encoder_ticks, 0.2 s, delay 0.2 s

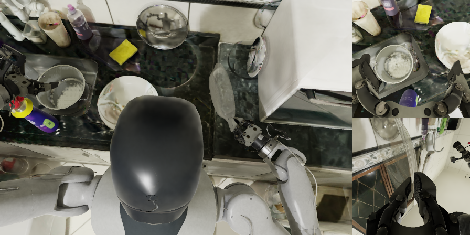R joints 28 41 -33 -138 156 40 -2, 295 -227 176, 61 79 -9, -79 61 0, 4. L joints 68 67 -40 -117 -19 -43 16, 361 441 267, 75 -30 -59, -40 -92 -4, 120. Camera 18 -44 1008, 30 2 -95, 10 -100 1
2368,2514,1673,474,3822,2506,2021,4,2819,2807,1597,714,1828,1554,2224,120

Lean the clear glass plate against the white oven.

1906,2537,1962,506,4046,2509,2204,0,2819,2807,1597,714,1828,1554,2224,120
